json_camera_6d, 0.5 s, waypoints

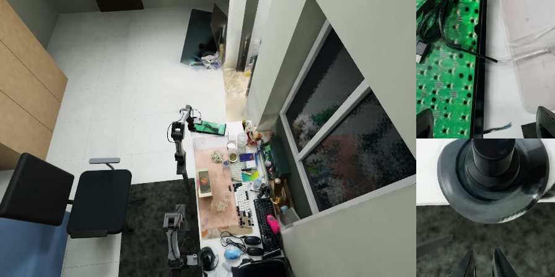R -110 821 1458, 51 34 79, 11 88 -45, 16. L -108 -104 1943, 44 47 76, -10 87 -49, 80. Camera 1750, 0 -48 -88
{"right": {"position": [-0.110, 0.821, 1.458], "rotation": [0.854, -0.317, -0.413, 0.110, 0.885, -0.453], "gripper": 0.016}, "left": {"position": [-0.108, -0.104, 1.943], "rotation": [0.891, -0.141, -0.432, -0.098, 0.869, -0.485], "gripper": 0.080}}

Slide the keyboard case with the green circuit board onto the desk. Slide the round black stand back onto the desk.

{"right": {"position": [-0.108, 0.823, 1.453], "rotation": [0.846, -0.328, -0.420, 0.110, 0.878, -0.465], "gripper": 0.016}, "left": {"position": [-0.143, -0.135, 1.967], "rotation": [0.847, -0.128, -0.516, -0.160, 0.864, -0.477], "gripper": 0.080}}
